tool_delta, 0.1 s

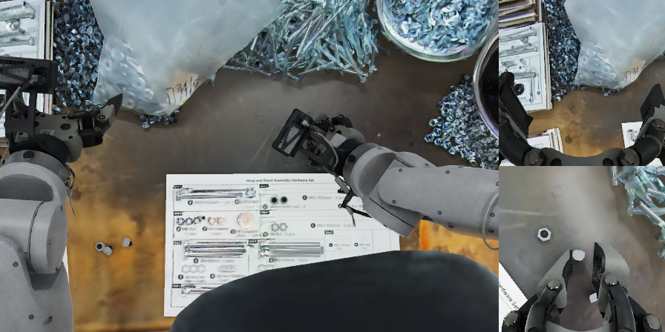R 100 1019 249, -47 69 55, 52 -28 81, 21. L -241 806 246, 4 57 82, 100 2 -6, 121. Camera 1047, 0 98 18, 100 0 0

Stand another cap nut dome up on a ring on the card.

R495496509500500500499
